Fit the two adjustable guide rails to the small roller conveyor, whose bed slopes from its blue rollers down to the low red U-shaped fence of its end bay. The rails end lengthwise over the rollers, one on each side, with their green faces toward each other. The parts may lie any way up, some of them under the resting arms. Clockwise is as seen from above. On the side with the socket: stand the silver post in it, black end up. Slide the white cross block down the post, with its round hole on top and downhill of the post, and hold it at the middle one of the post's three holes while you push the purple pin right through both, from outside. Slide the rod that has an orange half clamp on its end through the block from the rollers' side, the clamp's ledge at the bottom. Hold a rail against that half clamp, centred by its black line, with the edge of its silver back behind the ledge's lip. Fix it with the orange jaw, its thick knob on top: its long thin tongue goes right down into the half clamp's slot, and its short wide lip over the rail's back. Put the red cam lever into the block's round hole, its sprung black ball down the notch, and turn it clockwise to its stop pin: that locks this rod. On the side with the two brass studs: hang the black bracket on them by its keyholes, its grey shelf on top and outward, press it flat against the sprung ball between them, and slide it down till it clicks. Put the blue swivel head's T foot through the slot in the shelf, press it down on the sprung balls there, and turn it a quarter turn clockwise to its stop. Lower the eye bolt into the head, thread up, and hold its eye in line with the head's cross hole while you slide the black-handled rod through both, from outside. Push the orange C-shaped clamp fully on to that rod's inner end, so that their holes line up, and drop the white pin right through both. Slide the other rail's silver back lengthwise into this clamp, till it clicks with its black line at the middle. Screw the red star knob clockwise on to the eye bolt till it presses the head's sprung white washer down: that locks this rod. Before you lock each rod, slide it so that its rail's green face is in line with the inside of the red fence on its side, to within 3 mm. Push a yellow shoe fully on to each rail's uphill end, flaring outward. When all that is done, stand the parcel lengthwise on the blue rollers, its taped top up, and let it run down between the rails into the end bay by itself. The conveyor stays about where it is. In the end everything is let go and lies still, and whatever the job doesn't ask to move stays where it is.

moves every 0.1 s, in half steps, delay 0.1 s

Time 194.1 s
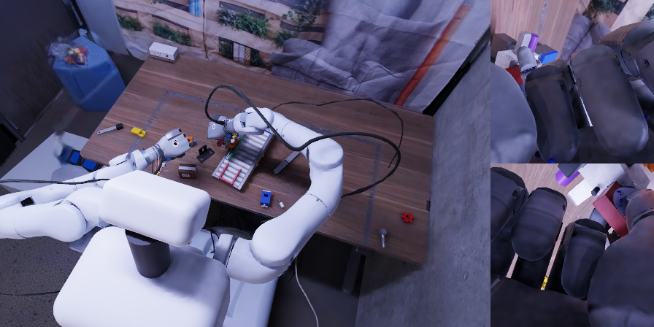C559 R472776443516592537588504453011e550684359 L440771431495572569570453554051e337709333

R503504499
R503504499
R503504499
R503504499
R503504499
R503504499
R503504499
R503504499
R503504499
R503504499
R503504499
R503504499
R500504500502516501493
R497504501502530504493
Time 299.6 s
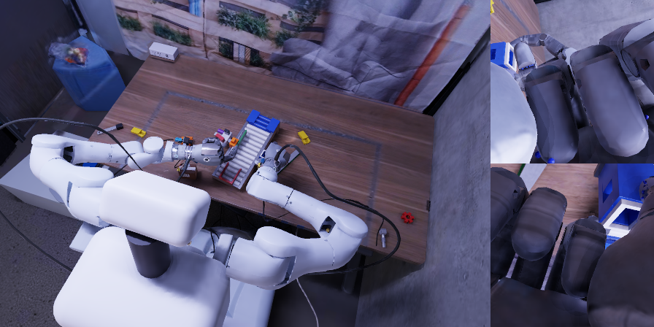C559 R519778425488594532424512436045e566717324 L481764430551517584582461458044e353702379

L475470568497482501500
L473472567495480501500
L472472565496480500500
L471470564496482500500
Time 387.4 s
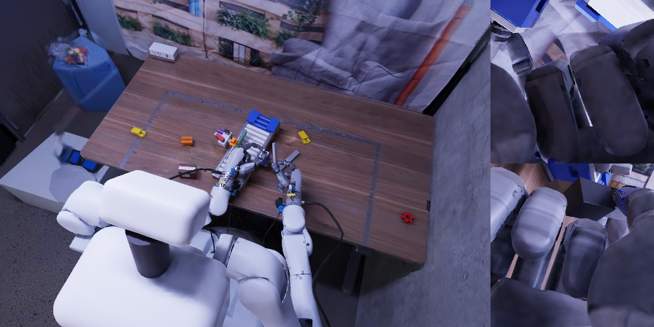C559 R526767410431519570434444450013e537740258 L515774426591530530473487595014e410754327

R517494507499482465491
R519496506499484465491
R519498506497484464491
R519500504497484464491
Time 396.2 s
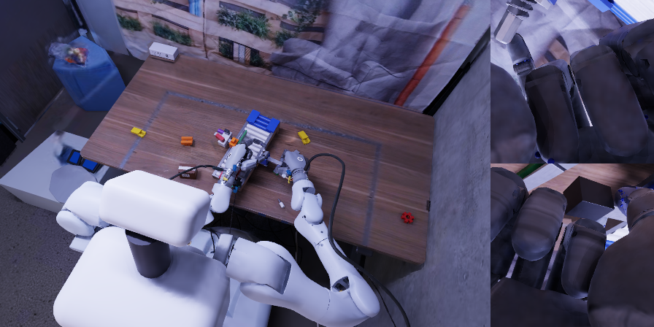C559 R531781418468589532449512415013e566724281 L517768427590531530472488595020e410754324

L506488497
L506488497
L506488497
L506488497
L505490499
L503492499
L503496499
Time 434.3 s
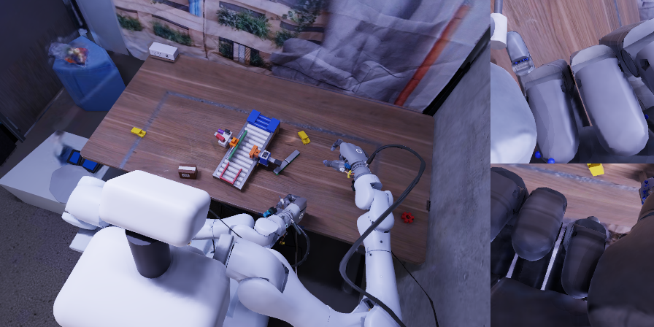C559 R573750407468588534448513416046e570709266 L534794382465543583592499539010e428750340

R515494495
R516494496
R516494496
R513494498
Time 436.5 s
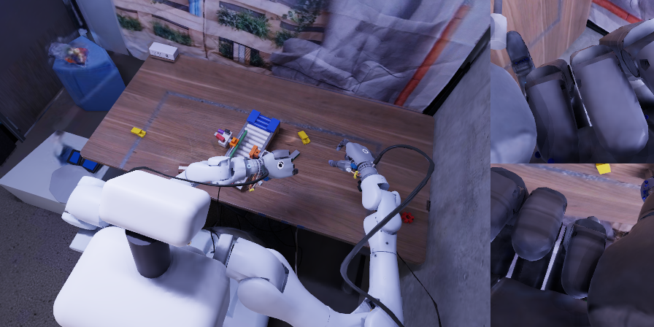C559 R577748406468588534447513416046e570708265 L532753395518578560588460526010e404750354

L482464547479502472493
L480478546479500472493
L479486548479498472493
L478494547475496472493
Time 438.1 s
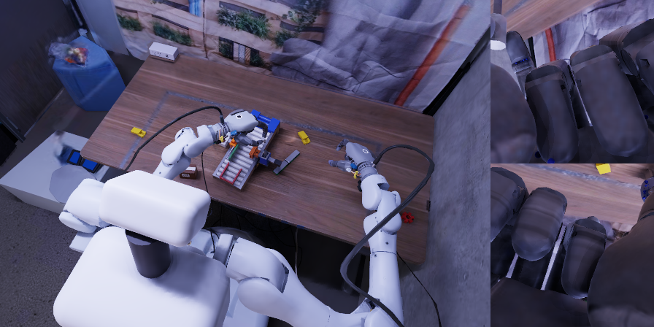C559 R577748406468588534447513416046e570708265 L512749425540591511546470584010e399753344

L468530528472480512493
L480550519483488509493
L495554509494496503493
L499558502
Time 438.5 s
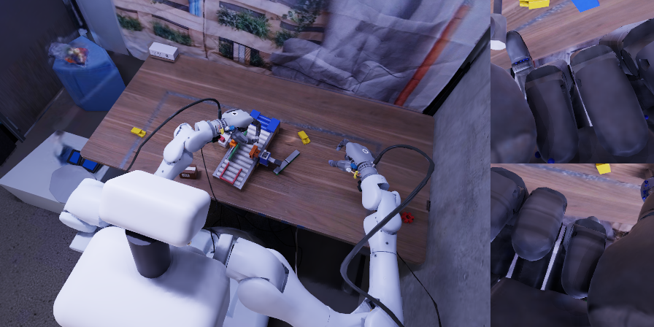C559 R577748406468588534447513416046e570708265 L507755430534594502538485591010e402753344

L498552499
L499532497
L500526496
L501524498
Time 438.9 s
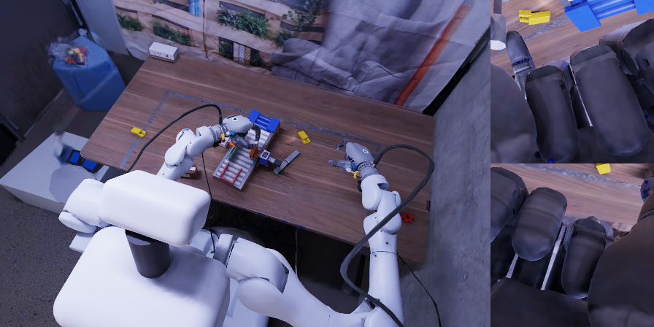C559 R577748406468588534447513416046e570708265 L507763430533594501537486592010e401753343

L501528498
L501524498
L501520498
L501518498
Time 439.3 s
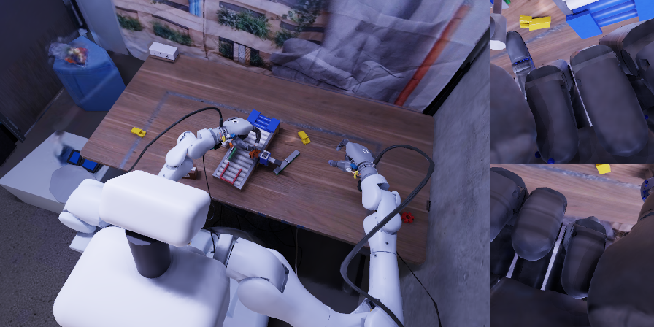C559 R577748406468588534447513416046e570708265 L507767430533594501538486592010e400753342

L501520498
L499518497
L499514497
L499506497
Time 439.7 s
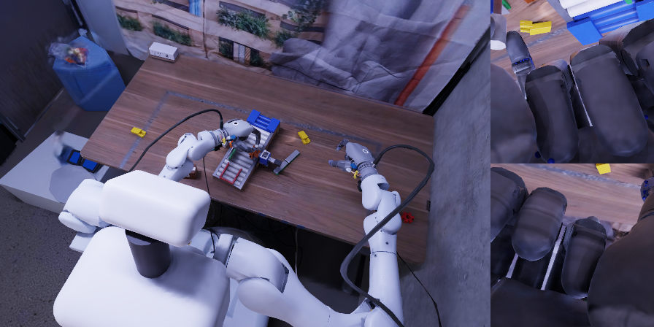C559 R577748406468588534447513416046e570708265 L507770430533594501538486592010e400753342

L501504498
hold
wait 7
R480502502504500514505
R459504507508502526505
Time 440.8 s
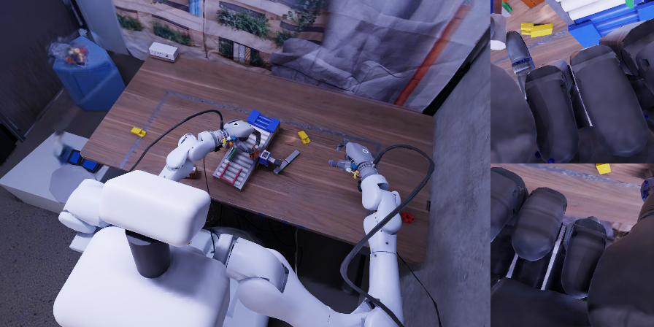C559 R576748406466588534447513416047e569709265 L508770430533594500538486592010e400753342

R447508509512504532506
R438508511511504534500
R431508511505504535506
R427508511503502534505
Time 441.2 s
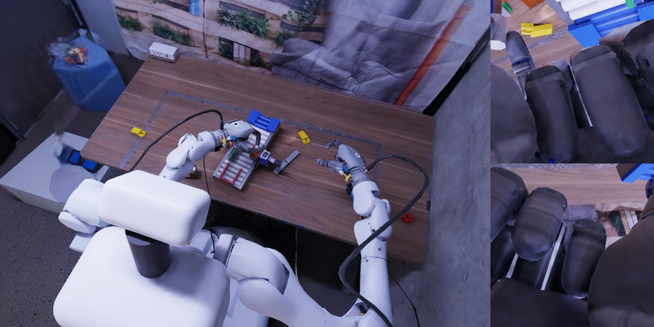C559 R566749408449576541443506418054e566715264 L508770430533594500538486592010e400753342

R447504509502500522500
R447506509495500518506
R436502512490498517506
R427504511490496517500
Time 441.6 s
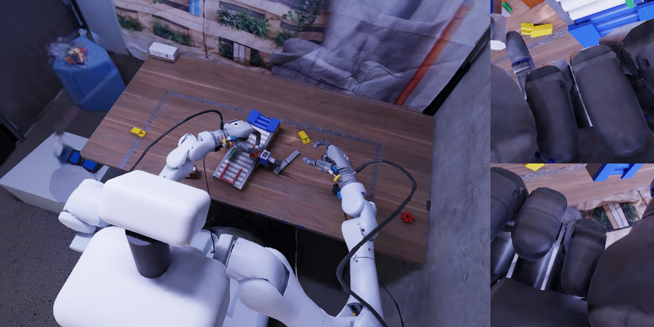C559 R554750410437567540442495419060e564719265 L508770430533594500538486592010e400753342

R427504511485496510500
R427504511480496502500
R431498511482496499500
R433500512480496491500
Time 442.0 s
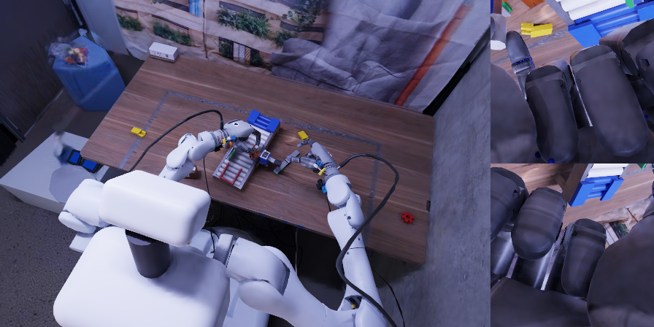C559 R541751412432567532444482419061e567718270 L508770430533594500538486592010e400753342

R429502512476494486500
R430494513478494483500
R437494513480496479500
R446494510482496478500
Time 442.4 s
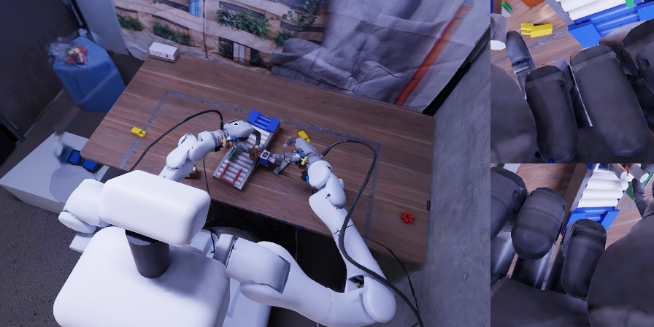C559 R529753413439577518443473422061e573713283 L508770430533594500538486592010e400753342

R451492509486496480500
R457492510486498480500
R460494509488498481500
R469492510493496489500
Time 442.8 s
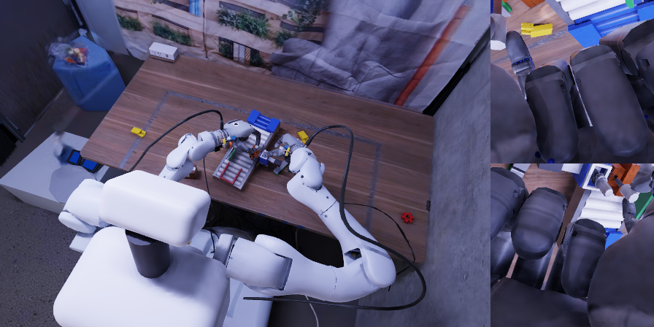C559 R521753414450586508439472426061e575711300 L508770430533594500538486592010e400753342

R475496507494498490500
R484500504493500489500
R477500503493498489500
R488498505497498494500
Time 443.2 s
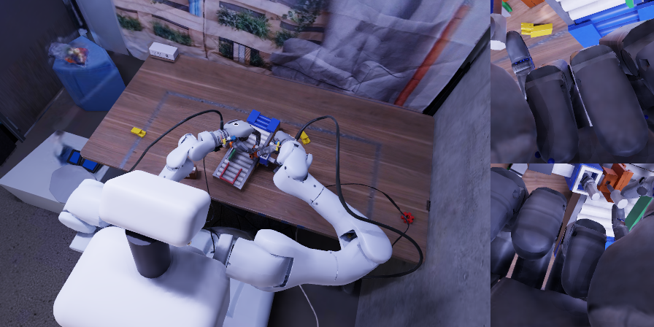C559 R516753415456590503438472427062e575708311 L508770430533594500538486592010e400753342

R491498504499498495500
R493500501497500494500
R492500502497500494500
R494498503497502494500
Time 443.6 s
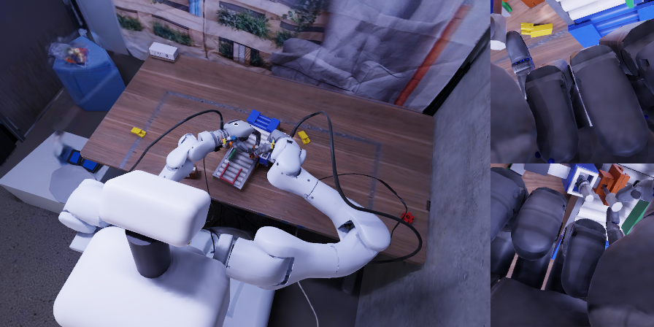C559 R514753415460592500438473426062e575704318 L508770430533594500538486592009e400753342

R497498505497504494500e514404545
R503490511497504489500e508404551
R508486514500502491500e503438534
R509488512503500495500
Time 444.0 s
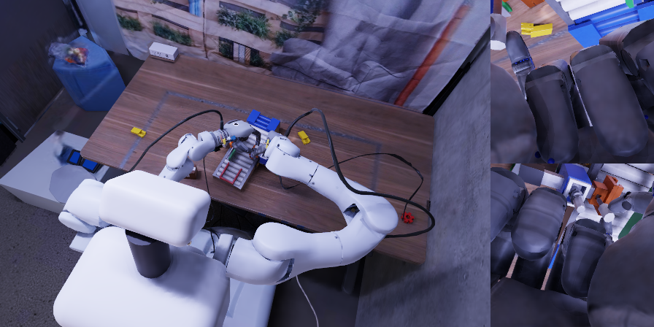C559 R511754415462593497437472428062e576693325 L508770430533594500538486592009e400753342

R507498504
R504500500
R505500503
R506500501
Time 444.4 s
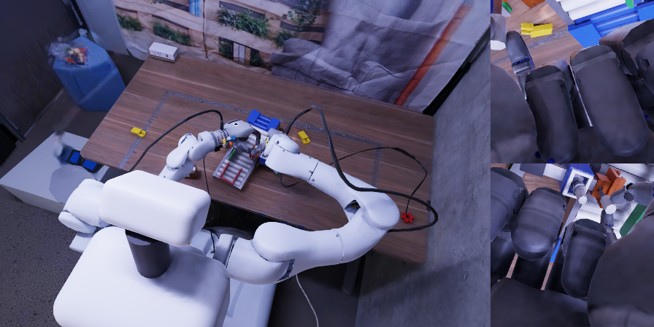C559 R512753416463593498437473427062e576690326 L508770430533594500538486592009e400753342

R504500500
R504500500
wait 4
L499502502500500504493
L497506501502502508493
L500502500503502506493
hold
hold
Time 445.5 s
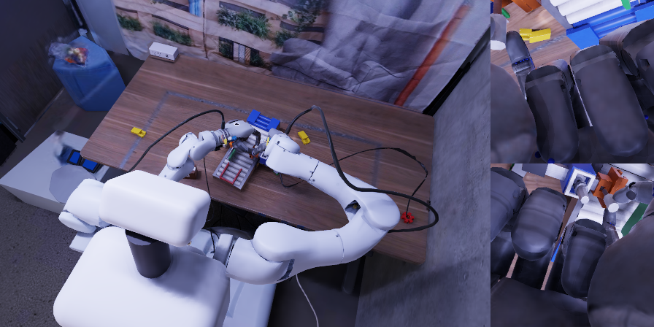C559 R512753416463593498436473428062e576690326 L507771430529596501539487591009e400753343

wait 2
L500502500
L500504500
L500506500
L502506501
L502506501
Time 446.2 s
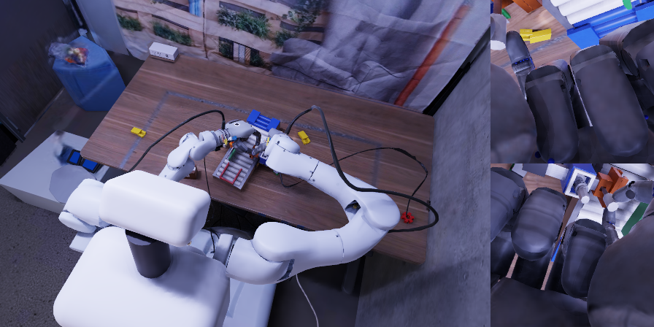C559 R512753416463593498436473428062e576690326 L507771430529596501539487591009e400753343

L500506500
L500504500
L500504500
L500506500
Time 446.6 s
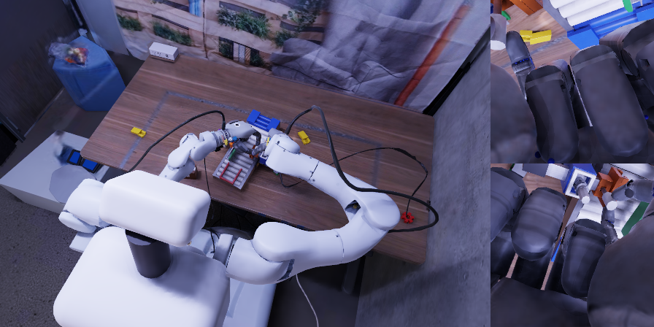C559 R512753416464593498436473428062e576690326 L507772430529596502539487591009e400753343

L500506500
L500504500
hold
hold
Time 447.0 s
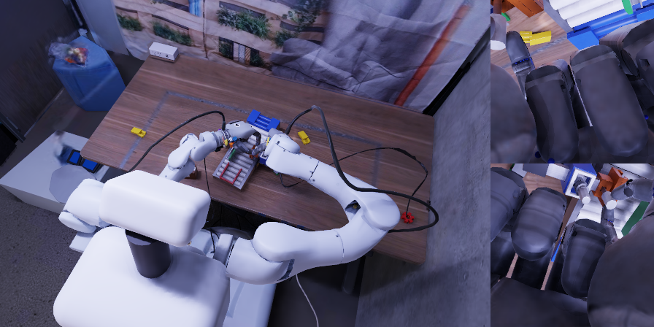C559 R512753416464593498436473428062e576690326 L507773430529596502539487591009e400753343

hold
L500506500498504496493
L499512502496508495493
L495516509
L498516508
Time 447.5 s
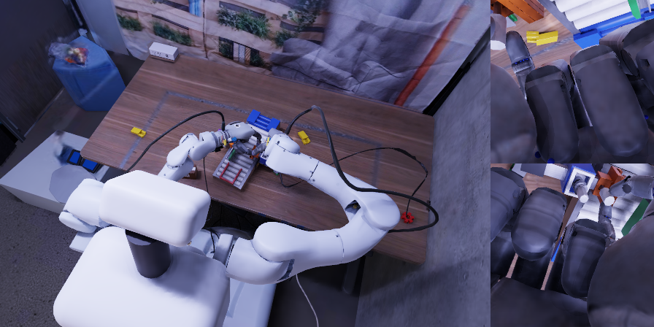C559 R512753416464593498436473428062e576690326 L508774430531595499542487590009e399753344

L500512504
L501510503
L502508501
L500506500
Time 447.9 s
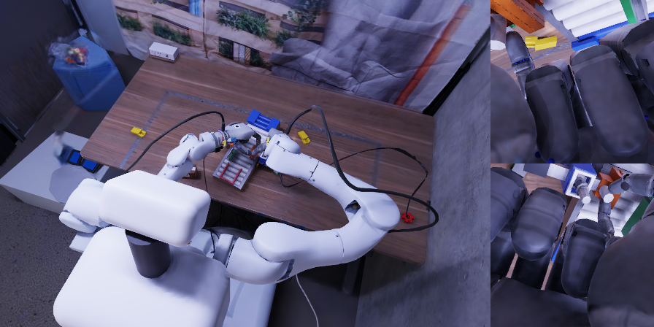C559 R512753416464593498436473428062e576690326 L508777431531595499542488590009e399753344

hold
hold
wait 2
L500502500500500500517
L500502500500500500517
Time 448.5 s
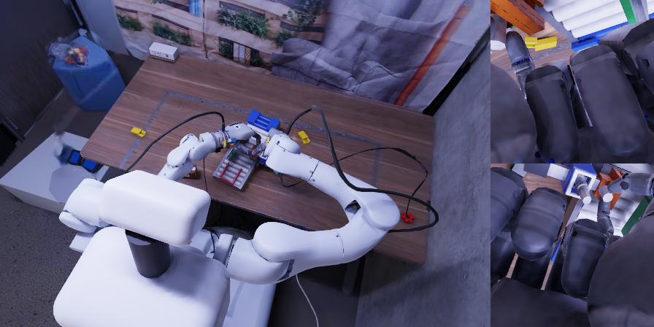C559 R512753416464593498436473428062e576690326 L508777431531595499542487590010e399753345

L500502500500500500511
hold
hold
hold
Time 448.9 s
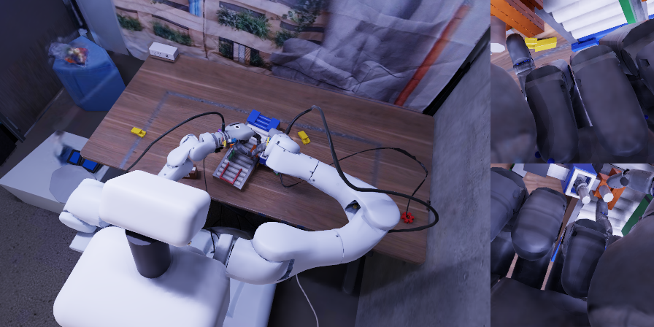C559 R512753416464593498436473428062e576690326 L508777431531595499542487590020e399753344

hold
L500496500
L498492499
L496484500
L493478501
L489472503
L489468503
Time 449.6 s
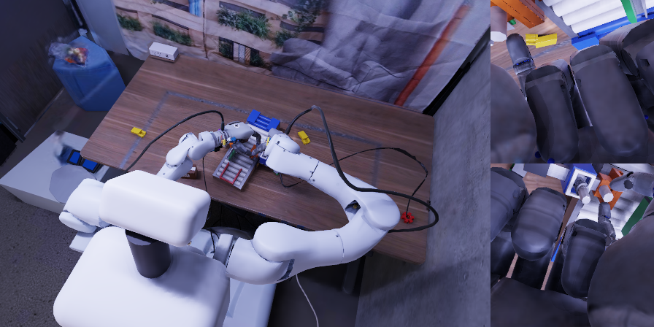C559 R512753416464593498436473428062e576690326 L507774430531595499542487590021e398753345

L491480504
L496490502
hold
hold
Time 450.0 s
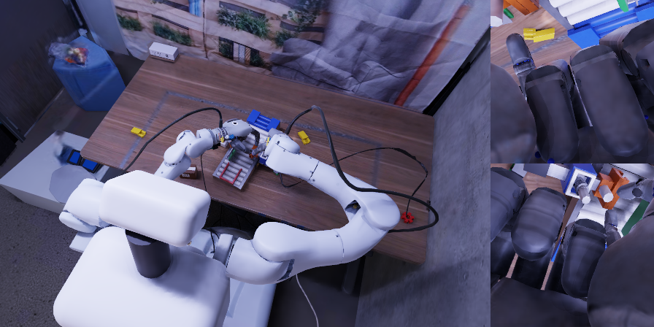C559 R512753416464593498436473428062e576690326 L506771431531595499542487590021e398753345

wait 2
R511510504503488495500
R522518506506474490500
R533528498503468486500
R535534495502468488500
R536534497502468488500
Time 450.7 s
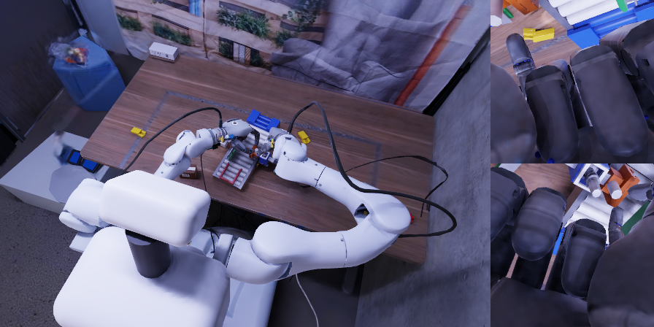C559 R516755418471596497449482416062e579684319 L506771431531595499542487590021e398753345

R535534499502470488500
R534532501504470489496
R536532502504468489500
R538532501504468489500
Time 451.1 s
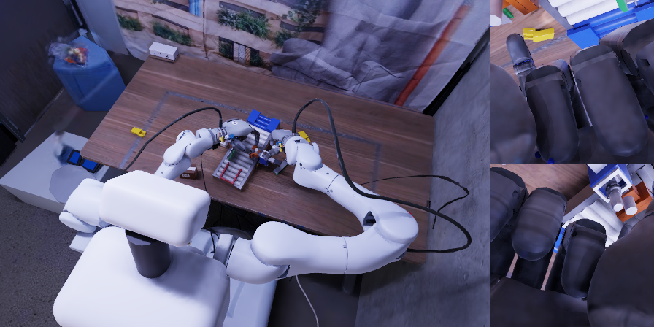C559 R522760419480598495470489405061e581682312 L506771431531595499542487590021e398753345

R539530504504470489500
R537530503505470487500
R537530503505468487500
R536532502504468489495
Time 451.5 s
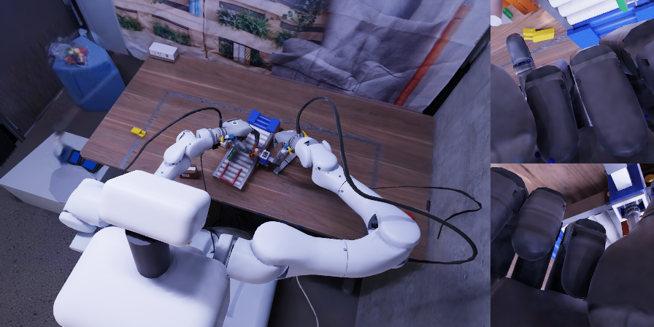C559 R528765420490599497492496400060e582682309 L506771431531595499542487590021e398753345

R538530506504470489495
R534530505505468487500
R535530506505468487500
R534530505504468489500
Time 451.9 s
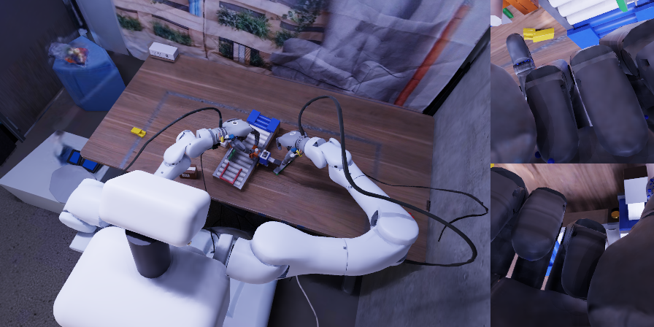C559 R535770421500600500516500401055e581683311 L506771431531595499542487590021e398753345

R534528508504468489500
R534528508507468488500
R534526508507468488500
R534526505504468489500
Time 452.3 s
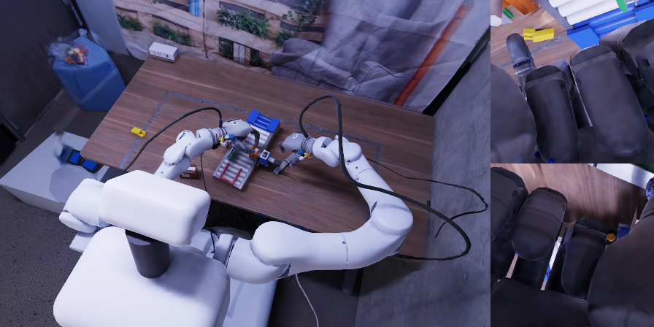C559 R541776422508599506540502408055e580684317 L506771431531595499542487590021e398753345

R533524507504468489500
R521512507504482493500
R518510508503486495500
R518512508504480493500
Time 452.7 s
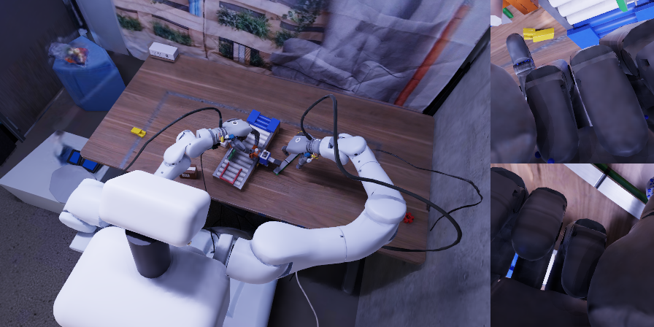C559 R546780422513599510555502416055e578685323 L506771431531595499542487590021e398753345

R519514506504480493500
R510506506503490495500
R509506505502492497500
R510506503502488497500
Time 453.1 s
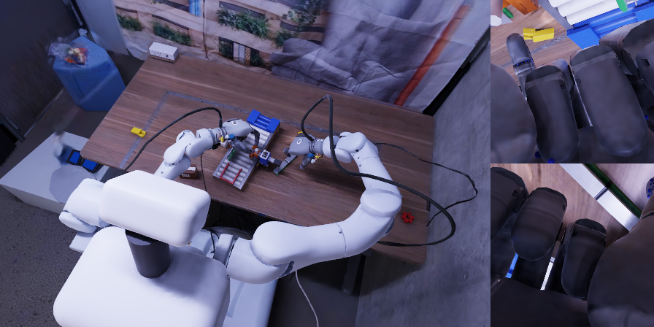C559 R549782423516598515565501424055e576685328 L506771431531595499542487590021e398753345

R512508502502488497500
R512510502503488495500
R512510502501488494500
R506508501499492497500
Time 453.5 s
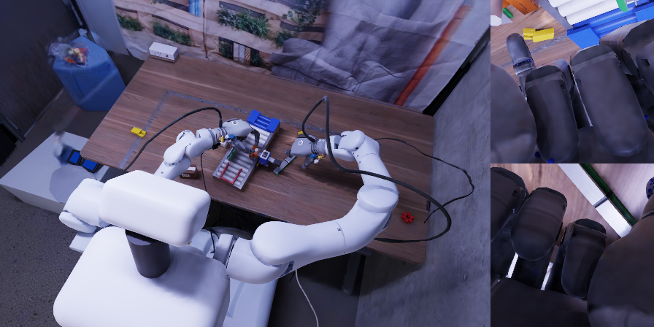C559 R551784424517597519571501429054e575685330 L506771431531595499542487590021e398753345

R503502502
hold
hold
hold
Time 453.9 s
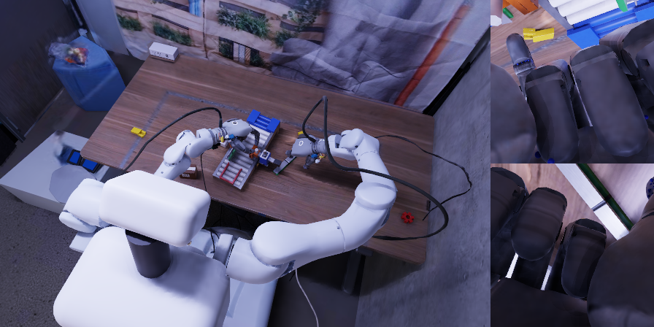C559 R552784424518597519573500432054e574686332 L506771431531595499542487590021e398753345

hold
R484514507500500500493
R470528515500502500493
R462534518499502502494
R464534514
R469532514
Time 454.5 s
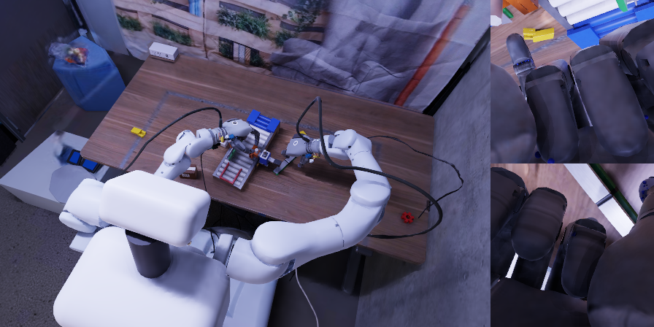C559 R547789427517597519573500431044e572688335 L506771431531595499542487590021e398753345

R467532513500502500500
R470534513502504501494
R470536513501502503494
R482536508
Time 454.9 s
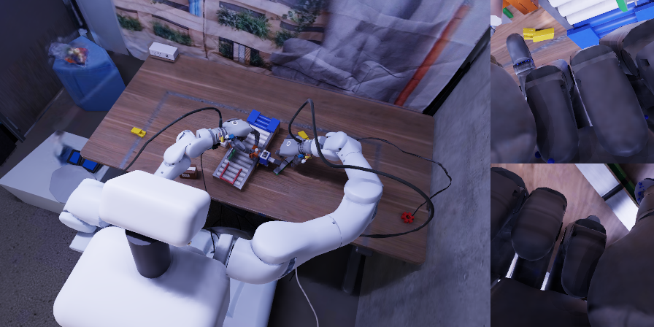C559 R541795431518596520572501430038e569692338 L506771431531595499542487590021e398753345

R494532506
R505528503
R503524502
R502518501
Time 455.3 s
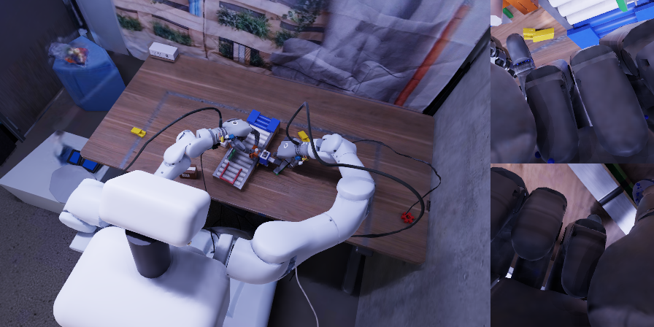C559 R540800432517597519572502431036e567695341 L506771431531595499542487590021e398753345

R502514501
R502508501
hold
R501502498500502500465
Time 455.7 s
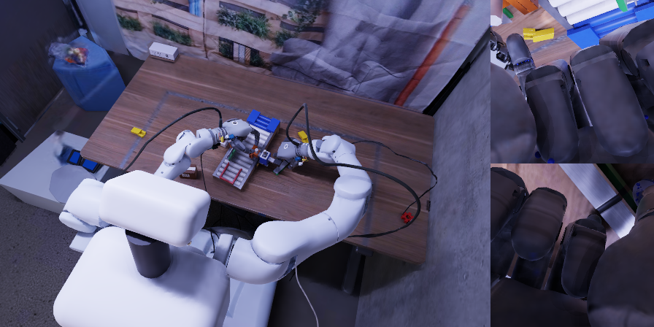C559 R540802432517597519572502430036e565696342 L506771431531595499542487590021e398753345

R499502497500500500465
R498502499500500500484
R498502499500500500484
R498502499498500499484
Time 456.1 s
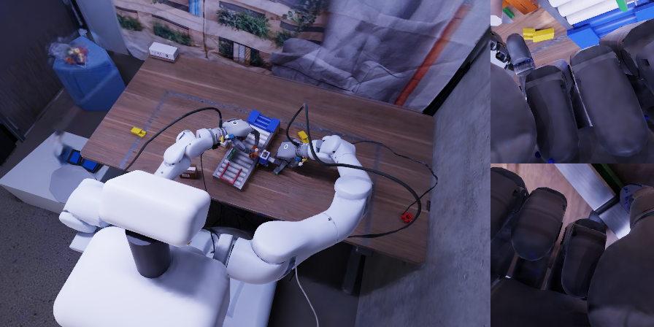C559 R540802432517597519572501430019e566696341 L506771431531595499542487590021e398753345

R498498499
R498496499
R498490499
R500484500
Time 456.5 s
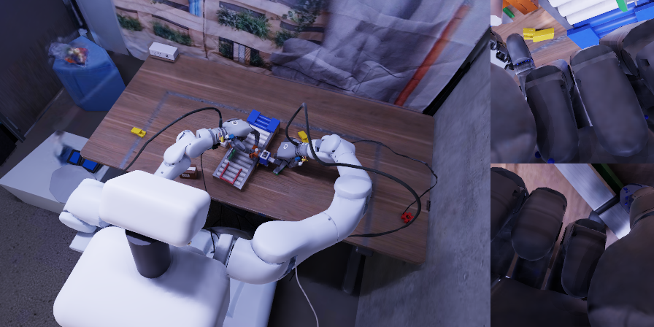C559 R540801432518597519572500430019e566695341 L506771431531595499542487590021e398753345

R499474502
R499468502
R498464503
R500462504
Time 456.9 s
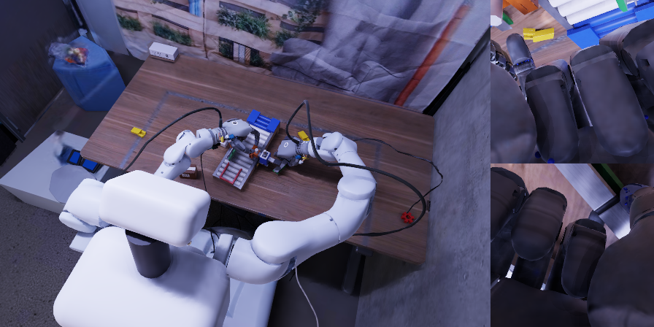C559 R540797432518597518572500430019e567693340 L506771431531595499542487590021e398753345

R500474504
R500488504
R496496502
R497498501
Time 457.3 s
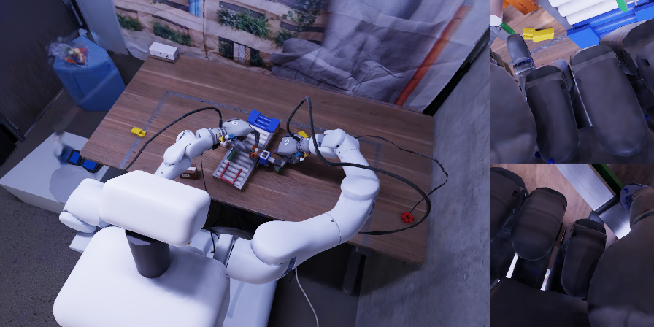C559 R540794432518597519572500430019e568691340 L506771431531595499542487590021e398753345

hold
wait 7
R511492518
R521484535
R529460546502502504490
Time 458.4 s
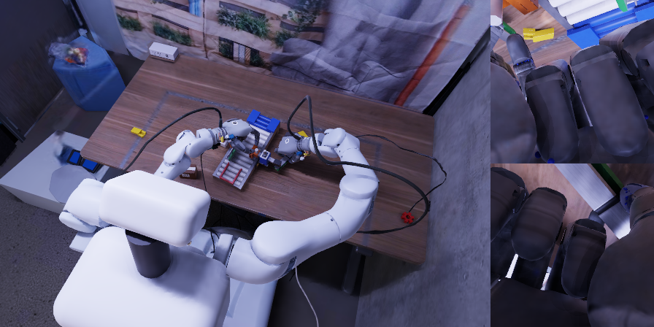C559 R541793434517597518572501431019e567691341 L506771431531595499542487590021e398753345

R529440546504502505490
R516426528505502507490
R499414511506502510490
R490406497507502516490
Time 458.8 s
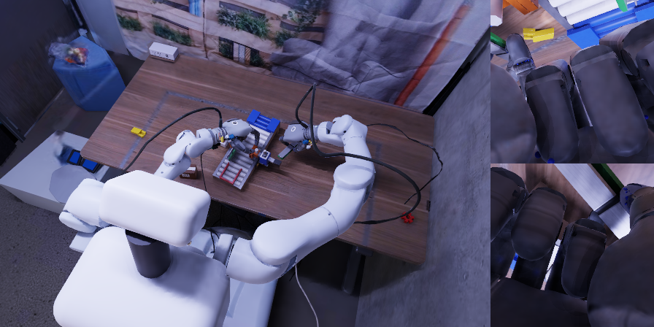C559 R544781440512597520571506430019e565687345 L506771431531595499542487590021e398753345

R487398495507502516490
R483394493510502519490
R479390493510500522490
R475400488513502526490
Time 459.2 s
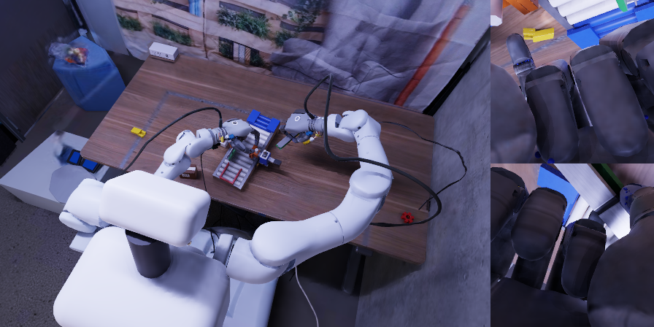C559 R541764439502597525568517429019e571681339 L506771431531595499542487590021e398753345

R470410488514504531490e528504447
R470440483515504534490e524522449
R467466481514502536490
R465488480512502535490
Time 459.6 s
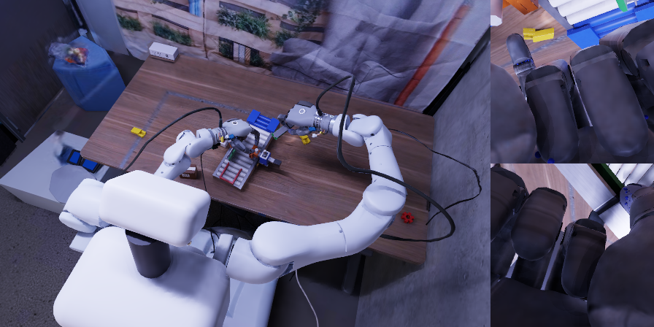C559 R535746437482592535561538430019e576681329 L506771431531595499542487590021e398753345

R467498481512504535490
R468508479512504535490
R466518478512504535490
R466524478512504535490
